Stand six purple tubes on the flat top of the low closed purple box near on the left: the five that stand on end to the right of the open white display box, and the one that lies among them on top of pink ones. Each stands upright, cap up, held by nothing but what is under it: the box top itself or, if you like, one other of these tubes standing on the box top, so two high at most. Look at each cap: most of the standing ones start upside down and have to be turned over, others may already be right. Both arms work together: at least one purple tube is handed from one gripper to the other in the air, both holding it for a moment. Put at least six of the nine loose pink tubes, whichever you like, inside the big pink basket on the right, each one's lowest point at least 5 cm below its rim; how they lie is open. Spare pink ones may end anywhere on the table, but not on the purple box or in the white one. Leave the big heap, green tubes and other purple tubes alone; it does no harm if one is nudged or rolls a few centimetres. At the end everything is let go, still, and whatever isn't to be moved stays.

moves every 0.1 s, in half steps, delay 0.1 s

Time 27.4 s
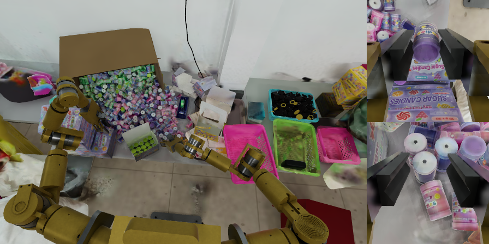C561 R478799389466574558586500551040e575728313 L397753378499600501496501400026e361704346

L400562513504502564490
L433560509502502553490
L469554503499502529490
L494542498497502508490e494502498
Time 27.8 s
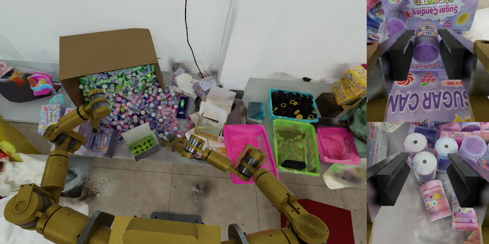C561 R478799389466574558586500551040e575728313 L382764380463593504495502400026e365704346

L500522497e487492498
L493504500
hold
hold
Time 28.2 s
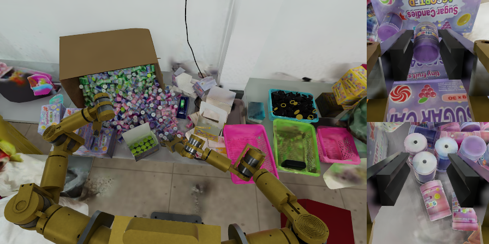C561 R478799389466574558586500551040e575729313 L382768380463593502494500400026e364705346

hold
R498512499 L497508500501498498490
R495524497498498499500 L496520502501500496490
R496530495 L493538503499500494490
R500528497 L490552500499498494490
R499520502 L491546499
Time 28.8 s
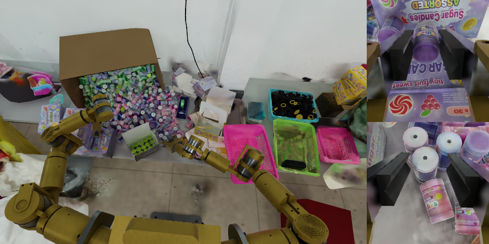C561 R478803389466575557586500551040e574729312 L381774381466594503495501400026e361707345

R497510505 L495534497e486508495
R495504507 L498524496e491504496
R495502507 L496518499
R496500502500500500460 L498512499500500500514
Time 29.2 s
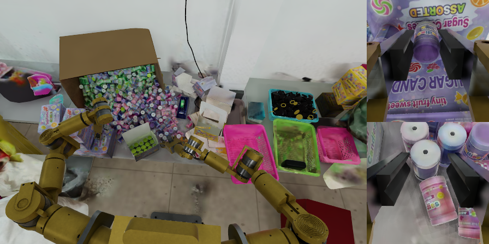C561 R477806390466575557586499552040e573730312 L381779381467594503495501400026e359709344

R498500499500500500460 L498506499500500500514
R500500500500500500473 L498502499500500500512
R500500500500500500474
R500500500500500500474
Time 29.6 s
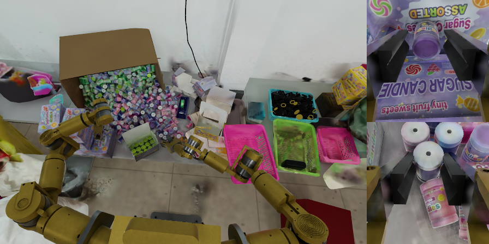C561 R477805390466575557586499552026e573729312 L381780381467594503495501400038e359709344

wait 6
R500486500 L503486500
R500472500 L504472501
R499444502499500504490 L513446499496500485500
R502426501497502508490 L521424495495500469500
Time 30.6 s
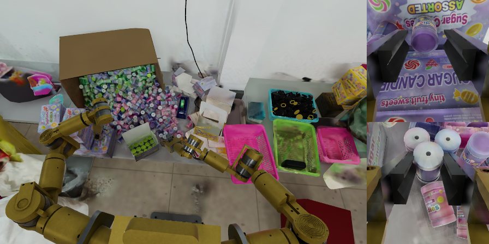C561 R477799389465575557585500552026e576728313 L382775379470595501494499400038e356707343

R516410492484506530490 L534418487494492447510
R527400480469508551490 L544422475488488430510
R553402484462514557490 L555434468489484426507
R557404482460516560490 L564446465490480424500
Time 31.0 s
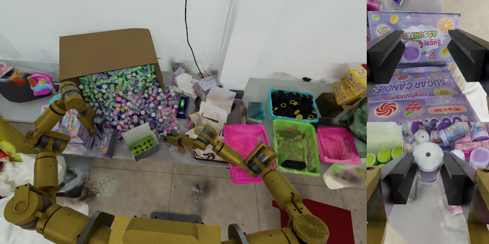C561 R479778384444570544582538544026e592730317 L393760374516598493499493400047e342706337

R555400478458518559490 L570462459491476425500
R556396476457522558490 L572474458494474429500
R546404473463522550490 L562490461497476442500
R541420473468520541490 L553502464497478452500
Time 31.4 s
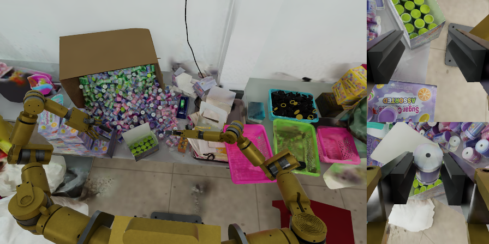C561 R488756377423553534560579514026e612736314 L410752367565576497510488401047e324715320

R525448478480514528490 L546510466499482460500
R518478488490508515490 L542514471499484467500
R509492491494504508490 L542516471500486468500
R504500501 L544516472500486468500
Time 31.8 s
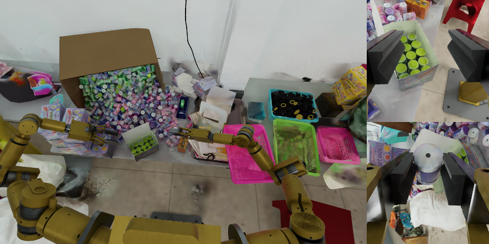C561 R491748374417544535548588502026e619740311 L422750363584553508518486403047e313724299

L554518469501484464500
L564520469503482461500
L582522467506480453500e556624383
L595518469508480447500e602652373
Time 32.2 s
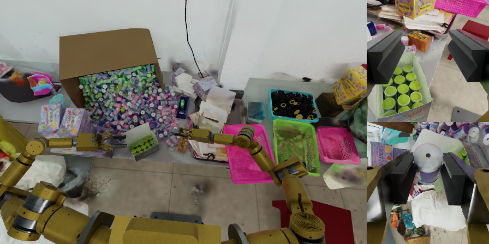C561 R491748374417544535548588501026e620740310 L435752359594526523527487404047e317739279

L605512479508480447500
L609510488509482450500
L621502509504490466500
L630494531497496483500
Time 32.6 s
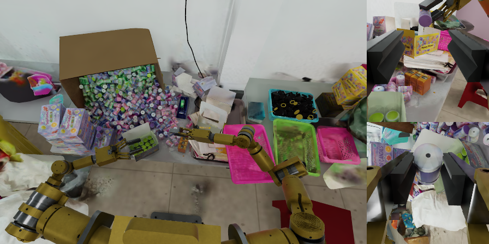C561 R491748374417544535548588501026e620740310 L457755358593494535534485407047e340762266

L614478544
L595470550
L564478538e548514553
L545484520e539510528
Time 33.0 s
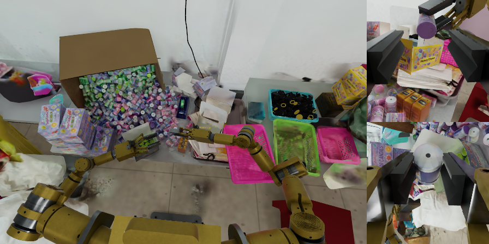C561 R491748374417544535548588501026e620740310 L476751367593492535533484407047e352768274

L523490509
L508494503
hold
hold
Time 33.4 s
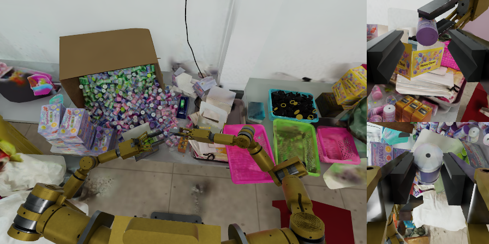C561 R491748374417544535548588501026e620740310 L479750368593491535533484407047e357769277

hold
L515498503
L527498507
L537496509
L544494514
L538492512
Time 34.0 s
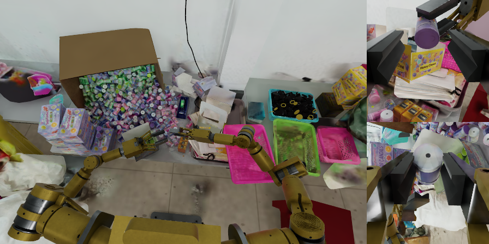C561 R491748374417544535548588501026e620740310 L486750370593491535534484407047e360769280

L527492510
L514496505502500501460
L506498502500500500460
L503500500500500500465
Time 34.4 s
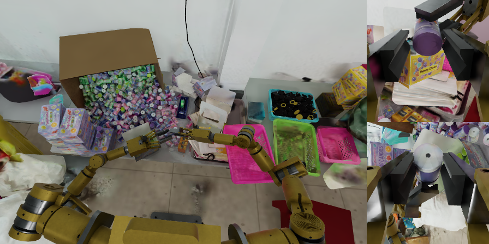C561 R491748374417544535548588502026e620740310 L489750372593492535534485407026e363769283

L500500500500500500475
L500498500500500500475
L500498500500500500475
hold
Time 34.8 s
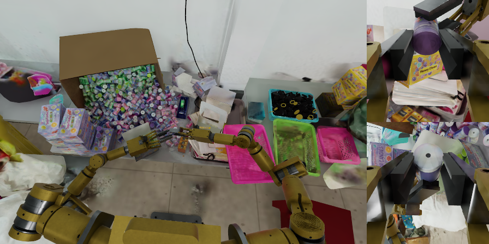C561 R491748374417544535548588502026e620740310 L489750372593492535534484407025e363769283

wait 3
R500502500500500500526
R498500499500500500526
R500500500500500500523
R500500500500498500506
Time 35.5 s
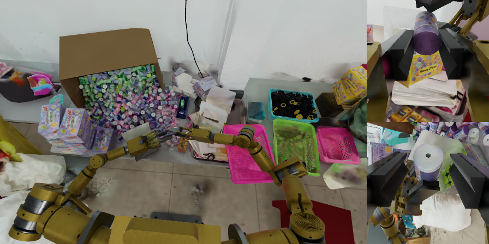C561 R491748374417544535548588501050e620740310 L489750372593492535534484407025e363769283

hold
hold
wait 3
R511494495 L486502495
R521488491 L473504490
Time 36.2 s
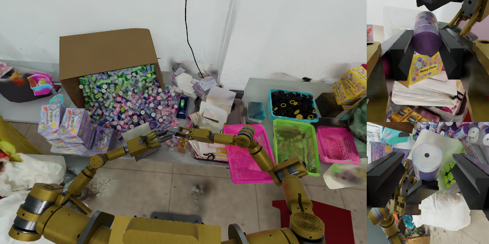C561 R492748373417544534548588502050e621740310 L489749371593491535533484407025e361769283

R541484487503500495500 L465508487499502509490
R553482484504498491500 L466510486496506517490
R544506500515488476485 L474508489496512527490
R531532515523480460485 L479508492495516535490
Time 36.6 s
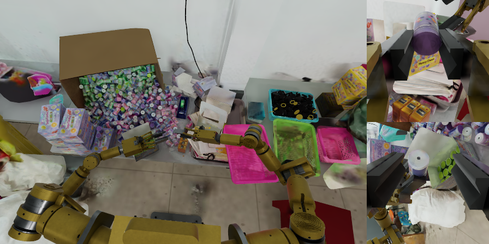C561 R501746371420550533555583508046e624735313 L483751368595503530531483406025e354764289

R510554524527474451489 L475502494498522548490
R490566532531468446500 L469500495497526557490
R468572531531466446500 L453490501501526557490
R452578530532464444500 L441486500503528558490
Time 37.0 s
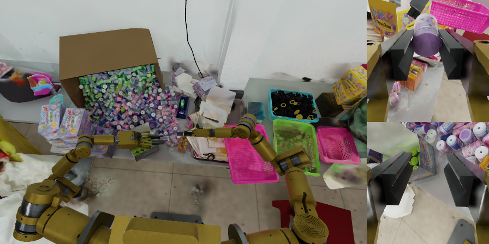C561 R501762378438572531578550538034e613724320 L476754363590541510517487402025e348748313

R433582526532460447500 L421486501503526561490
R419584524532458451500 L408482499506524561490
R415576520532462461500 L388482499508522562490
R412568517531462470500 L374484499509522563490
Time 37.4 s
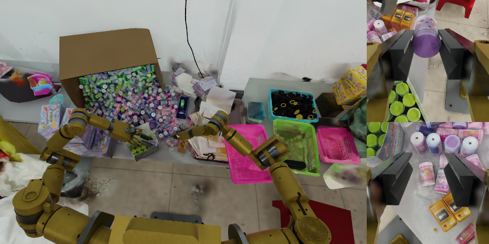C561 R488780385458583536573508568034e591718323 L456756360562579495503492400025e352724336

R444572507519476484500 L368486503510518559490
R471574499506492495500 L368490503510514556490
R494562498 L369494505509510553490
R499544494 L368496510510506549490
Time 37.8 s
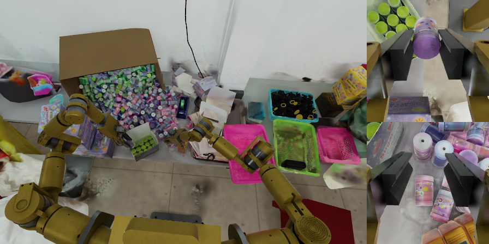C561 R481794387460583539566496575034e580719320 L426756360522597496494497400026e357706344

R501522496 L366502516508504547490
R500508497 L364506519508502547490e500476503
L369512523507500546490
L373518528505500548490
